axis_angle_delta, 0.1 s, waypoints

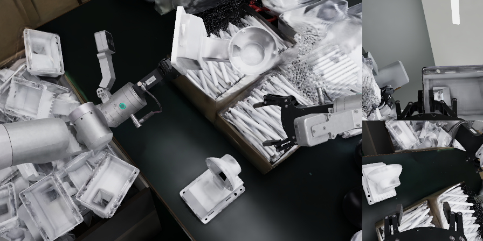R 465 42 235, -25 74 -63, 58 63 51, 70. L 505 230 288, 81 -47 36, -43 -5 90, 10. Camera 124 37 882, 37 21 -90, 50 -87 0

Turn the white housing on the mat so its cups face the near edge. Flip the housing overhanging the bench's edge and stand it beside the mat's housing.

right position: 2.3 -0.2 1.5; rotation: 0.79 0.42 -0.45 12.9; gripper: 7.1
left position: 0.0 0.0 0.0; rotation: 0.70 -0.44 0.56 0.6; gripper: 0.0
